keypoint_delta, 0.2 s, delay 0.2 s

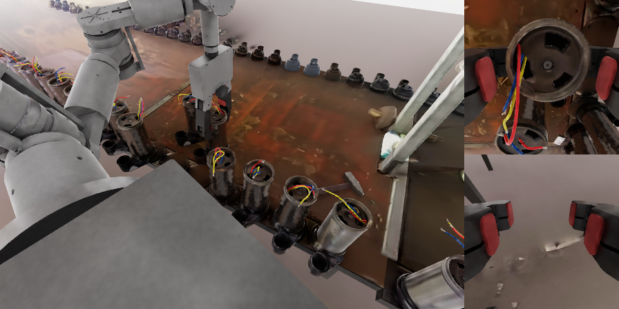R 590 941 -86, 57 66 49, 67 -2 -74, 106. L -66 584 678, -1 100 0, -57 -1 -82, 87. Base. Head 46 48. Camera 718, 0 74 67, 100 0 0

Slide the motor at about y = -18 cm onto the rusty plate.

R500500500500500500500500500 L509499515496500497501500505 B500500500
